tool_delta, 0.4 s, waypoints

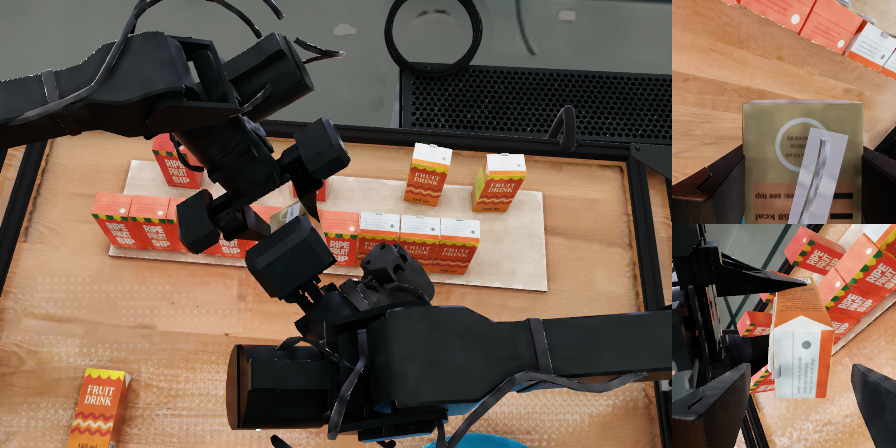R -19 598 224, -28 62 74, 50 75 -44, 50. L -38 652 301, 45 87 -21, 85 -35 38, 44. Camera 848, 1 91 42, 100 -1 0

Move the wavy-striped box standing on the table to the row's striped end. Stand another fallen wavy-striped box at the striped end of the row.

R502499535500501499501 L500500500500500500487
